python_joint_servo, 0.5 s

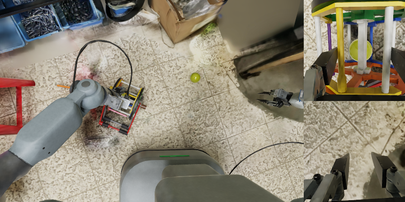R joints -48 7 -15 80 27 3 -56, 354 -470 233, 14 40 -91, 94 -34 0, 33. L joints -19 -16 84 -107 -6 2 50, 341 264 252, 0 -32 -95, -91 39 -13, 68. Camera 293 200 1105, 5 -9 -100, -1 -100 9
right.servo_j([-0.846, 0.125, -0.264, 1.398, 0.475, 0.047, -0.976])
right.gripper.move(0.033)
left.servo_j([-0.328, -0.271, 1.460, -1.870, -0.113, 0.027, 0.880])
left.gripper.move(0.068)

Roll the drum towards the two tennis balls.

right.gripper.move(0.034)
left.servo_j([-0.250, -0.391, 1.402, -1.912, -0.088, 0.110, 0.744])
left.gripper.move(0.026)
